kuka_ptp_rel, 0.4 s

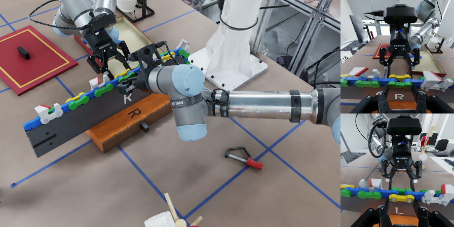R joints 42 -53 68 -1 132 9, 499 -46 184, -3 83 -55, 100 3 0, 64. L joints -40 -132 -71 -170 -126 -8, 498 -9 188, 3 -81 -59, -100 -4 1, 64. Camera 936 621 904, -47 -46 -75, -75 66 7

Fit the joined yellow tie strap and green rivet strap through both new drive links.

R: PTP_REL {A1 -0.03, A2 0.03, A3 0.09, A4 -0.16, A5 -0.12, A6 -0.07}
R: GRIP(23.2)
L: GRIP(23.8)
